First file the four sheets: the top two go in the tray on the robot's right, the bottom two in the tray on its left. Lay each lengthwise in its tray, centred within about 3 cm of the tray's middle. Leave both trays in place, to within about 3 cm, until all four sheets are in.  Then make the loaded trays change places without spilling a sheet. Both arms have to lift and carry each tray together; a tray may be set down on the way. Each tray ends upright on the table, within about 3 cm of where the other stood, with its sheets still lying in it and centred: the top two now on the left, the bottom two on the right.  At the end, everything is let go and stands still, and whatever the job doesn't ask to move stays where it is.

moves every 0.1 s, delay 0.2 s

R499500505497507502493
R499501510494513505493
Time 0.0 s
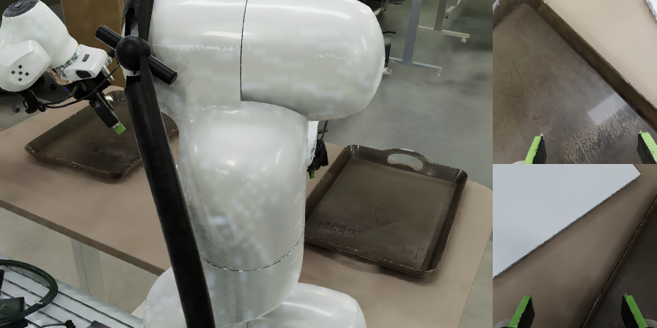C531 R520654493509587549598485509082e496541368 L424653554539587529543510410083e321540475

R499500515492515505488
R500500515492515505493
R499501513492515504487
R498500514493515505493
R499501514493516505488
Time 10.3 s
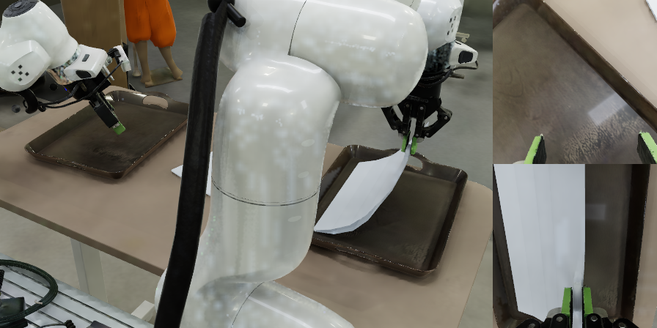C531 R578636489500600499588500452009e514546391 L424653554539587529543510410083e322540475

R516530493 L529502502495496505493
R514531494 L540502503494495507487
R513531494 L538503505494494507493
R512533495 L533502504494494506487
R511533496 L534501504494494506493
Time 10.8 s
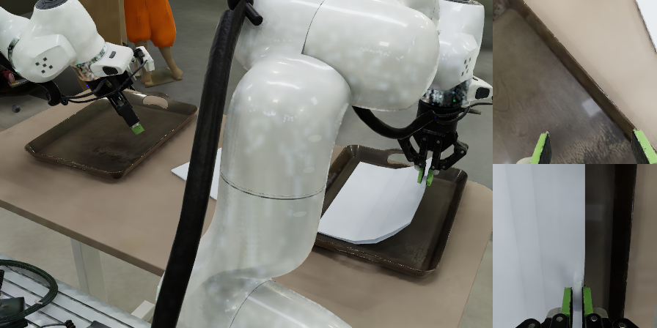C531 R587652485500600499588500452009e518548394 L435654554532592524547507412071e331541480

R508526497 L535502503494495506487
R506518498 L535502504494495507493
R505513498 L535502503494495507488
R506515498 L536501503494494507493
R504511499500499500514 L536502503494494506488
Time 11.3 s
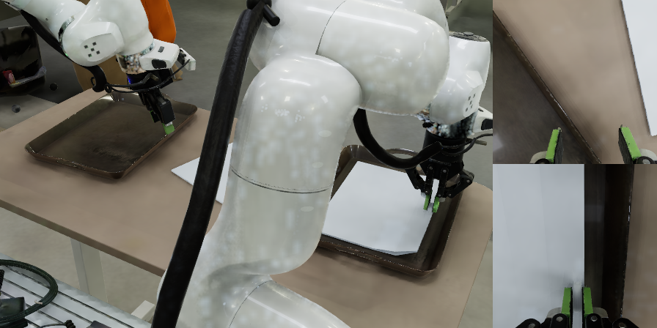C531 R591665482500600500588500452009e522551398 L452656555519597516555503417053e346545491

R501503501500499500511 L536502504494495506493
R500495501500500500510 L535503504494495506488
R499495500 L535504503494495506493
R498483500 L529509502495496505492
R497470501 L522513501496497504500
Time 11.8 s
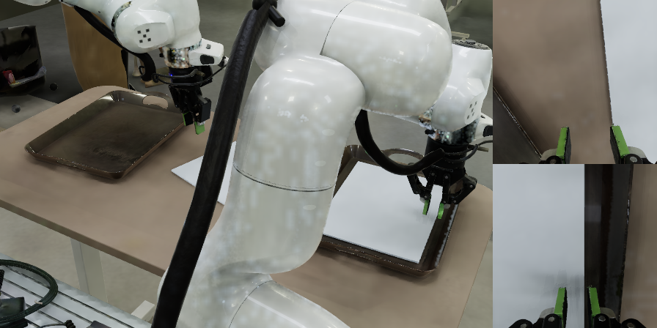C531 R592668482500600499588500453020e523552398 L470657556507599507563501422036e362555501

R496464501 L516512502497498503500
R497478500 L510506501
R497488502500500500512 L508505501499499501500
R495488503500500500512 L506507500
R494484503500500500509 L507509500499499501500
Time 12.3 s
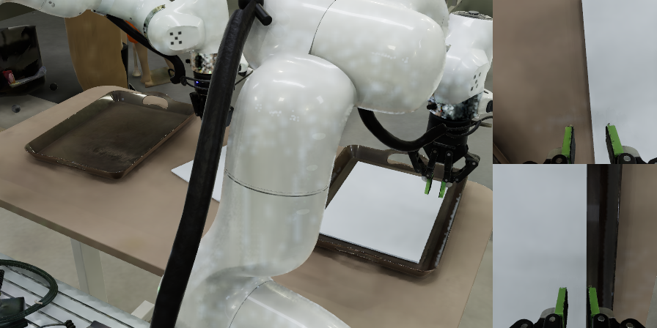C531 R591655483500600499588500453020e520549395 L480663556502600502566500425030e373566507

R495486501 L506508500
R497491501 L504504501
R497493501 L503503501500499501500
R497493501 L503504500
R497493501 L504504500
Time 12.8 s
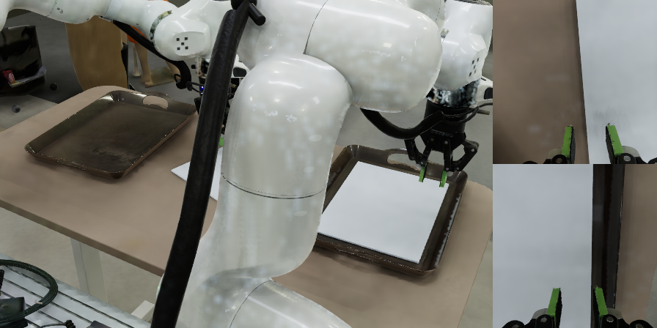C531 R589649484500600500588500453031e519548394 L482666556501600501566500425030e376569508

R498493501 L504504501500499500500
R497493501 L503503502
R498496500 L502502501
hold
hold
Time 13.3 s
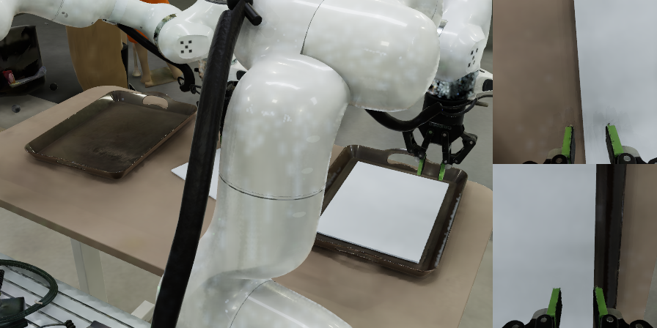C531 R588646484500600500588500453031e518548393 L483669556500600500567500426030e377571509

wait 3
L500503500
L500506500
L500505500
L501505501
L500505501
L500505501
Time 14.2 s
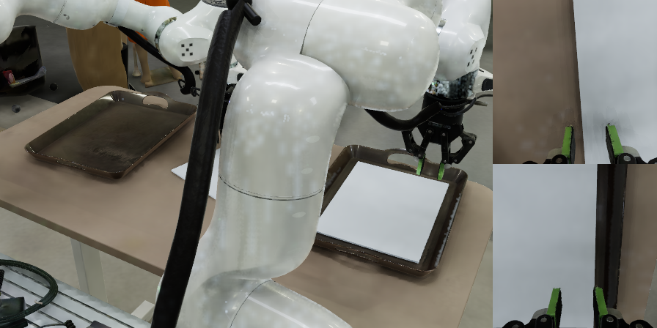C531 R588646484500600499588500453031e518548393 L483670556500600500567500426030e378572509

L501506501
L501506501
L501509500
L501509500
L501511500
